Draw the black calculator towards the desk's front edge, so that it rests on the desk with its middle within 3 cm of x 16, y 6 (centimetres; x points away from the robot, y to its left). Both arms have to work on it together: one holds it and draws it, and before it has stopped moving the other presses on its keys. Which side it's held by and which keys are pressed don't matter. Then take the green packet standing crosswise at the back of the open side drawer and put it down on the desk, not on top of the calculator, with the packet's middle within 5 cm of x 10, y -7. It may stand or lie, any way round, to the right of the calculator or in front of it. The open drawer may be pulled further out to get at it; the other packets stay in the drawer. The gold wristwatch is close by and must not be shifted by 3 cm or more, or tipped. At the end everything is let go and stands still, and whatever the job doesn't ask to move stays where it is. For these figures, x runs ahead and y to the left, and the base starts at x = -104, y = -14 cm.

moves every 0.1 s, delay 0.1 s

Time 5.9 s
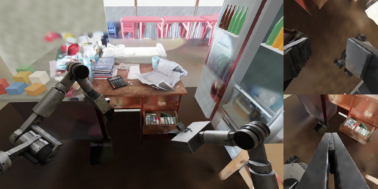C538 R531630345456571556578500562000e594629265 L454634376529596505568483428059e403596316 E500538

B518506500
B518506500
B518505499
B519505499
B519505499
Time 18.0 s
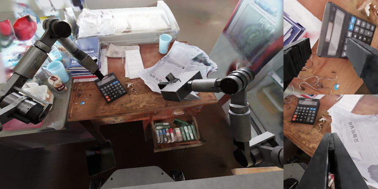C556 R527625347452571552574500568000e595624271 L445647378530595507573483434059e401592307 E495557

L499504500
hold
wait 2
R496500501e498500502
R485503504499500501500e495499506
R470507506498499502500e490497510
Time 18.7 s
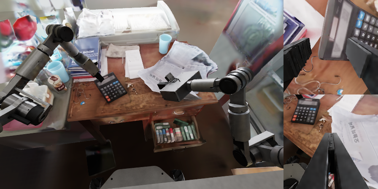C556 R525625347452571552574500568000e594623273 L445648378530595507573483434059e401593307 E495557

R458510507497499503500e485496514
R449513508497499503500e482494517
R443516508497498502500e479492520
R440518506e478490522
R442520505e477488522
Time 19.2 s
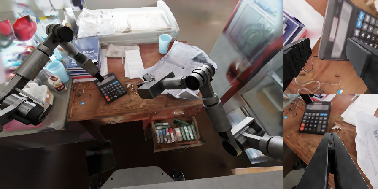C556 R496634352448571547573508568000e584620282 L445648378530595507573483434059e401593307 E495557

R446522506e477487522
R452522508501500498500e477485522
R460520509503501496500e478484520
R469517510504501497500e481486516
R477514511504500498500e486488513
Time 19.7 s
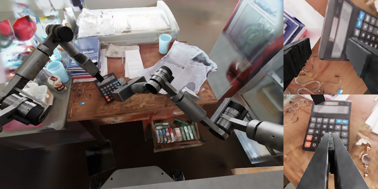C556 R473645356451572549573504568000e574614292 L445648378530595507573483434059e401593307 E495557

R485511509503500498500e489490510
R492505506e493494506
R497501502e497497502
hold
hold
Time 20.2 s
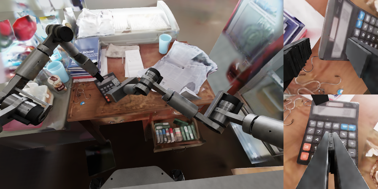C556 R468649359452571552574500568000e570610296 L445648378530595507573482434059e401593307 E495557

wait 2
L500501499
R500501500 L500502499
R500502499 L500502500
L501502500
R500501499 L501502500
R500502499 L500502500
R500502499e497502493 L500502499
